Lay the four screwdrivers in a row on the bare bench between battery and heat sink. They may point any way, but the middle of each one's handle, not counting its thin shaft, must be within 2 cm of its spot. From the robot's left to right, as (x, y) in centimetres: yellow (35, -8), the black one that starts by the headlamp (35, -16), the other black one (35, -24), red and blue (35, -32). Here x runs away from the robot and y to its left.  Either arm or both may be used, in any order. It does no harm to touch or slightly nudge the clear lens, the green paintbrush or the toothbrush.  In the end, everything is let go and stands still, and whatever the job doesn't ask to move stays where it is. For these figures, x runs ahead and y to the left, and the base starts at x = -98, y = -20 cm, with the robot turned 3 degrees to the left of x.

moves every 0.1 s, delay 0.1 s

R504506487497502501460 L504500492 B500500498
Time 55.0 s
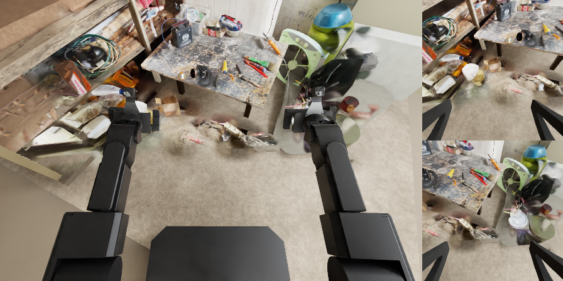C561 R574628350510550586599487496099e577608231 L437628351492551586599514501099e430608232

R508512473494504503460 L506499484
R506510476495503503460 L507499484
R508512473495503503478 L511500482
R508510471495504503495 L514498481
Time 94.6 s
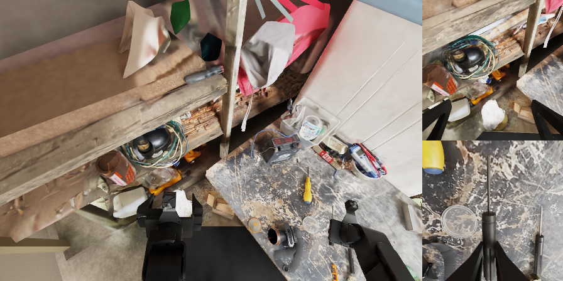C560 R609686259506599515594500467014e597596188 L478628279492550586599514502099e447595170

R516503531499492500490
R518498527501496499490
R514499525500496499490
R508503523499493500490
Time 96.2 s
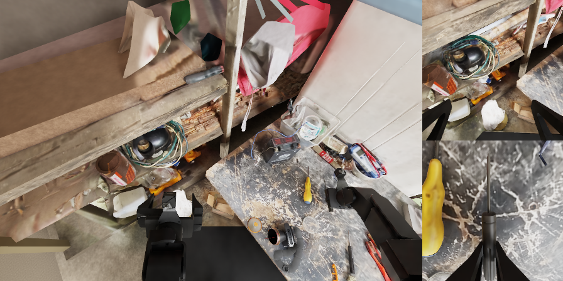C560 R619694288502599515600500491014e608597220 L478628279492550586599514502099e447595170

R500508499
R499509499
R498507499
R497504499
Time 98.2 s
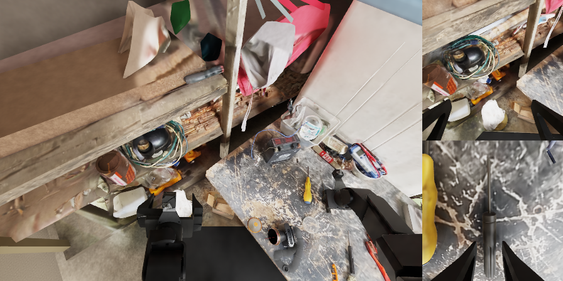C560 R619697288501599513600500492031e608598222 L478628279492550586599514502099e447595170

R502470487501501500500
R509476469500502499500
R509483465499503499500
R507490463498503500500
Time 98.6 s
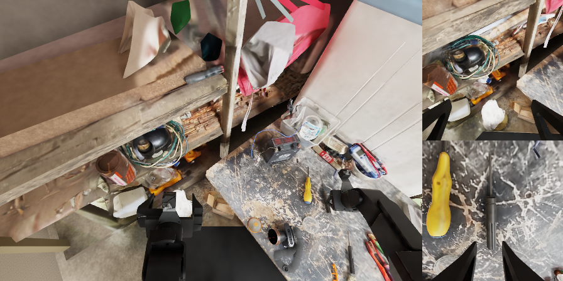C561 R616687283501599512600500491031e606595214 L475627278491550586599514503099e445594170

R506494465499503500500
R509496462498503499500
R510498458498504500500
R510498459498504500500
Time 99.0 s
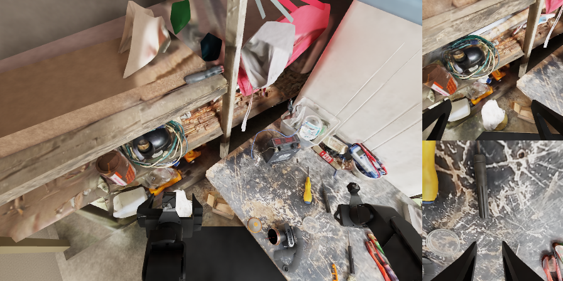C560 R620686269501600510599500486031e609594201 L478628279492550586599514502099e447595170

R510497460498503500500
R509498460498503500500
R510498459497503499500
R509498460497503500500
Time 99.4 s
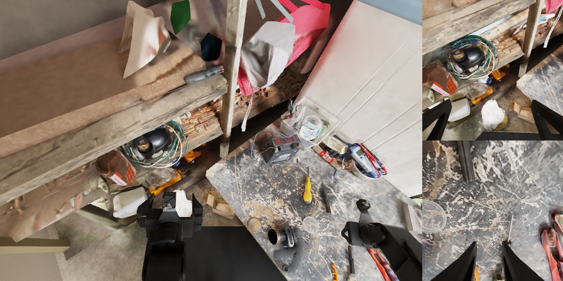C560 R622686255501600507598501482031e609590191 L478628279492550586599514502099e447595170

R508501463498504500500
R508504468498503500500
R505506472498503500500
R505507473497503500500
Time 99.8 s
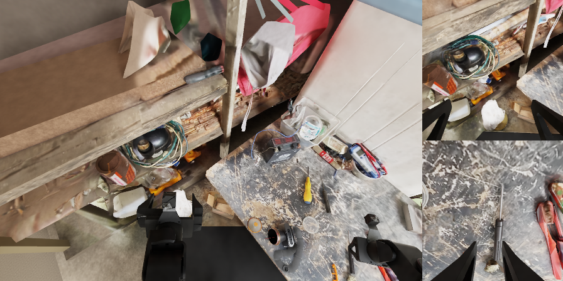C560 R624687245501600506598501479031e609588185 L478628279492550586599514502099e447595170

R505506475497503500500
R504508481
R502509487
R501510490
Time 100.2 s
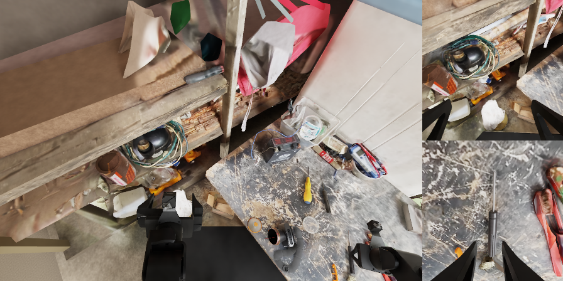C560 R626689240501600505597500477031e609587184 L478628279492550586599514502099e447595170

R500510492
R499510496
R498510498
R498509497
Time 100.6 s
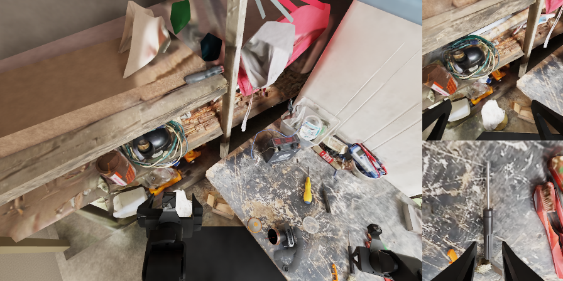C560 R627692238502600504597499476031e609587185 L478628279492550586599514502099e447595170

R497507496
R497504496
R497502497
R498502498
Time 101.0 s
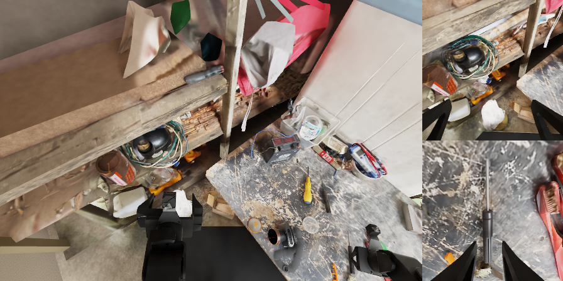C560 R627694238502600504597499476031e609588186 L478628279492550586599514502099e447595170

R498502498
R498502498
R498502498
hold
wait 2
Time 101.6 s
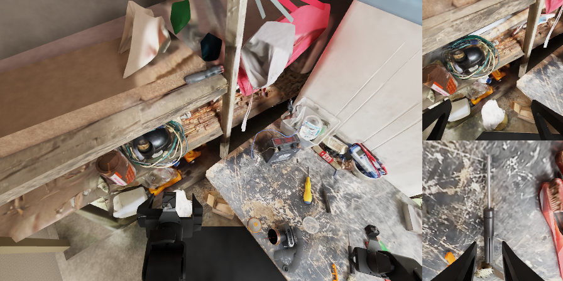C560 R626694238501600503597500476031e609589186 L478628279492550586599514502099e447595170

hold
R499504500
R498509500500502500500
R498511499
R499510498
R501507497
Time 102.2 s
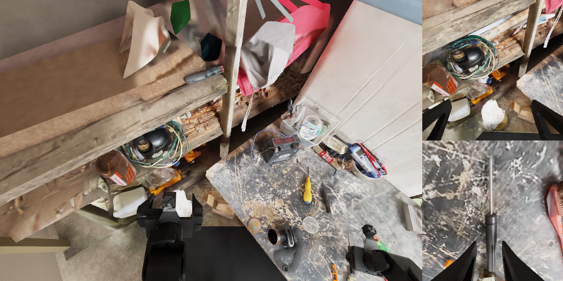C560 R625697238501600504597500474031e608590188 L478628279492550586599514502099e447595170

R501505498
R500502499
hold
R500500499500500500469
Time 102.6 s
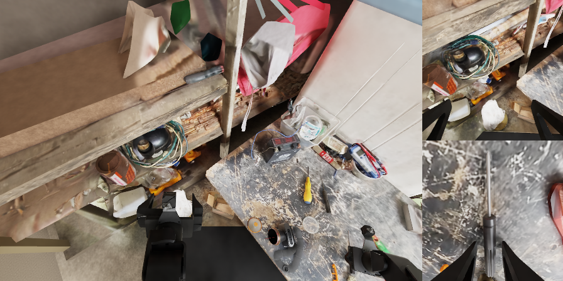C560 R626699238501600504597500474031e608591189 L478628279492550586599514502099e447595170

R500500499500500500469
R500500499500500500483
R500500499499500500489
R500500499499500500489
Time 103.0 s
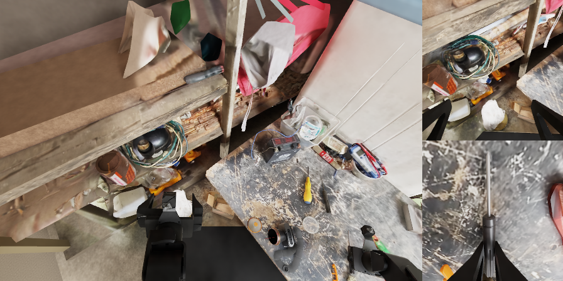C560 R626699238501600504597500474012e608590189 L478628279492550586599514502099e447595170

R500500500500500500489
R501486501
R501473502
R505470518502495500490
R510475528502491499490
R515480535502490498490
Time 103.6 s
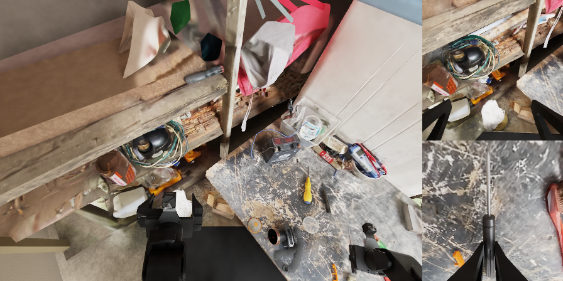C560 R624693239500600501597501477012e609589187 L478628279492550586599514502099e447595170

R515485545503490499490
R513491546503489499490
R514495541501491499490
R517498534499492499490
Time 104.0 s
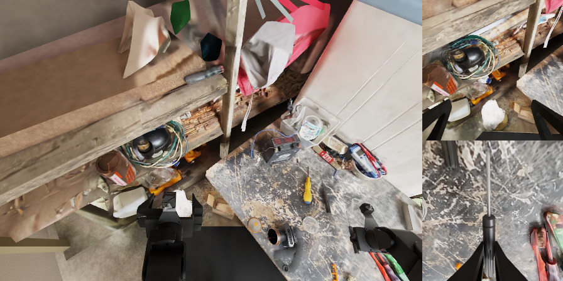C560 R627689255499600505600501491012e614589196 L478628279492550586599514502099e447595170

R517499534499491498490
R517498534500491498490
R515502531500492499490
R516507524499493499490
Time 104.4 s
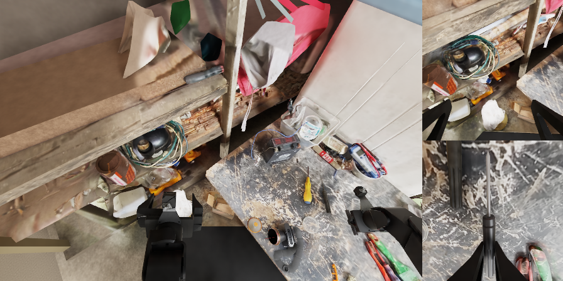C560 R631689269499600505600501505012e618589209 L478628279492550586599514502099e447595170

R514509518498495499490
R513507513498496498490
R512503506
R510505501
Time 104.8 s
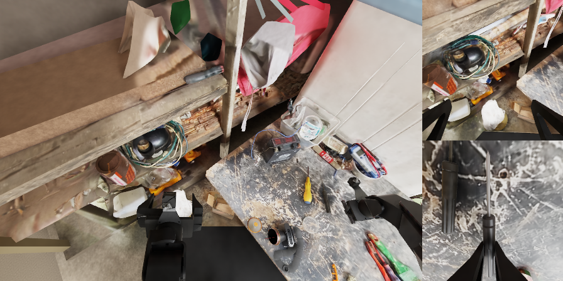C560 R633692277499600504599501513012e619589222 L478628279492550586599514502099e447595170

R508507498
R506507498
R504506499
R504506499
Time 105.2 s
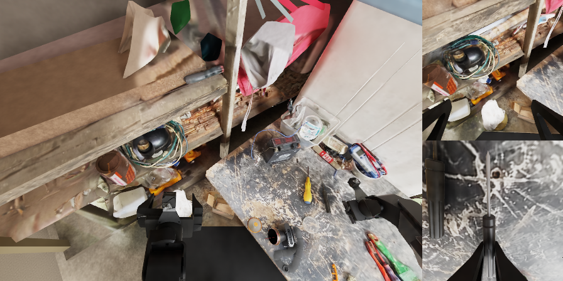C560 R635695277500600504599499513012e619589226 L478628279492550586599514502099e447595170

R502507500
R500508500
R499505500
R500502499
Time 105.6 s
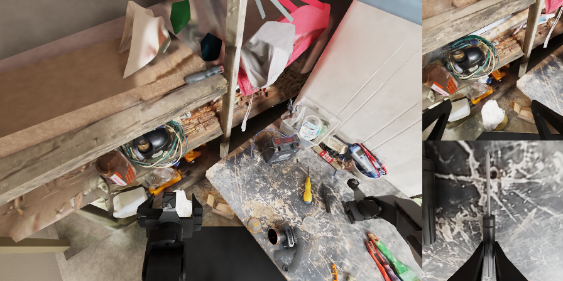C560 R636697277500600504599499513012e618590229 L478628279492550586599514502099e447595170

hold
hold
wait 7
R501500499500500500514
R501500500500500500514
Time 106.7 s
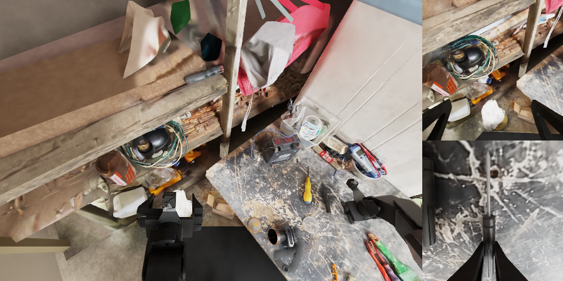C560 R636698277500600503599499513012e618590230 L478628279492550586599514502099e447595170

R501500499500500500512
hold
hold
hold
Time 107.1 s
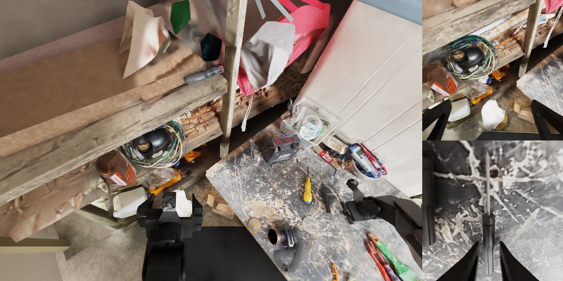C560 R636698277500600503599499513024e618589229 L478628279492550586599514502099e447595170

hold
R500485500
R500470500
R506461490503498498500
R515459476503497496500
R516472467503497497514
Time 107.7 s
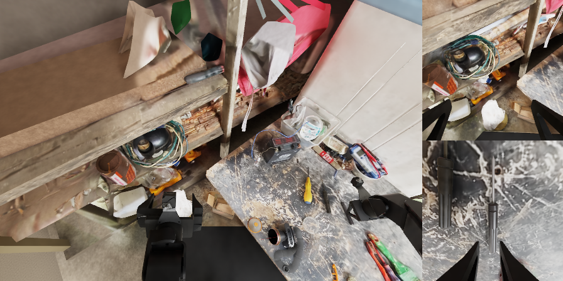C561 R633687275500600502599499514024e618587220 L475627278491550586599514503099e445594170

R514486467502497497514
R512494468501498498508
R512496466501498498500
R516496461500499497500
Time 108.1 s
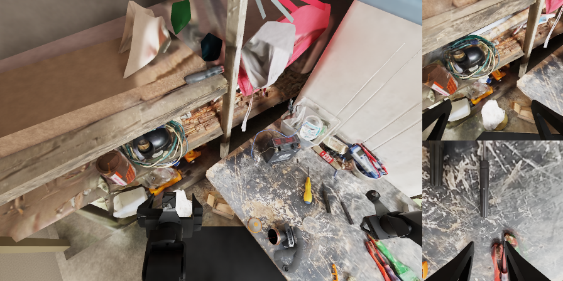C561 R637683263503600505598496517038e622581206 L475627278491550586599514503099e445594170

R517497460500499497500
R516497462500498497500
R516497462499498497500
R517496463500498497500
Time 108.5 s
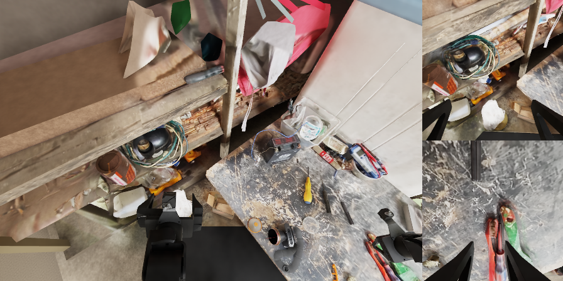C561 R642683249506600506598493519038e624576198 L475627278491550586599514503099e445594170

R517496462500498497500
R517497460499499497500
R517497460499499496500
R517500461499499496500
